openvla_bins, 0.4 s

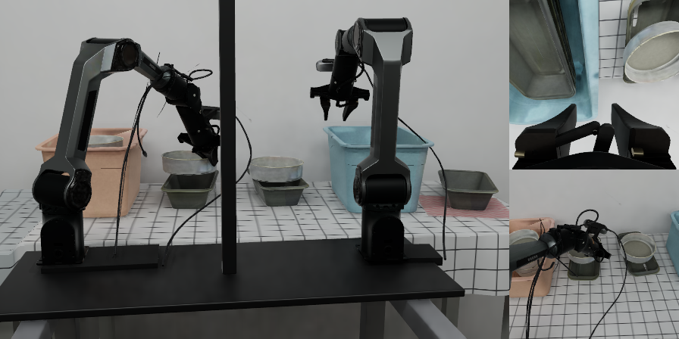R 207 -141 1479, -5 66 75, -100 -4 -2, 41. L -110 -25 1501, 27 70 67, -87 -13 48, 5. Camera 414, 0 -98 -22

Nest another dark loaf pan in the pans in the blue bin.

72 138 133 118 132 141 106 107 81 120 144 148 174 0
